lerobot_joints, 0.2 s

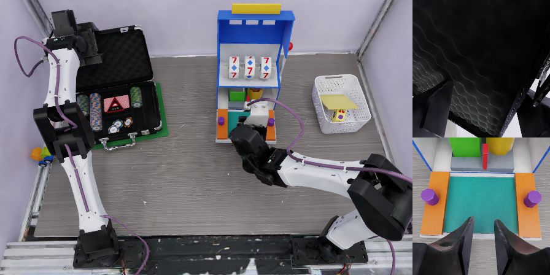R joints 49 85 43 11 49 25, 331 -99 140, 93 -6 -35, -6 -100 0, 24. L joints 10 137 134 -40 0 -90, 636 386 199, 73 14 -67, 66 12 74, 71. Camera -168 15 970, 49 1 -87, -1 -100 -2
{"right_j1.pos": 49.0, "right_j2.pos": 85.4, "right_j3.pos": 42.6, "right_j4.pos": 10.9, "right_j5.pos": 48.8, "right_j6.pos": 24.5, "right_grip.pos": 27, "left_j1.pos": 10.3, "left_j2.pos": 136.5, "left_j3.pos": 134.2, "left_j4.pos": -39.8, "left_j5.pos": -0.4, "left_j6.pos": -89.8, "left_grip.pos": 81}

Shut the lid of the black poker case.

{"right_j1.pos": 49.0, "right_j2.pos": 85.4, "right_j3.pos": 42.6, "right_j4.pos": 10.9, "right_j5.pos": 48.8, "right_j6.pos": 24.5, "right_grip.pos": 27, "left_j1.pos": 10.4, "left_j2.pos": 132.0, "left_j3.pos": 129.1, "left_j4.pos": -44.6, "left_j5.pos": -0.4, "left_j6.pos": -90.5, "left_grip.pos": 81}
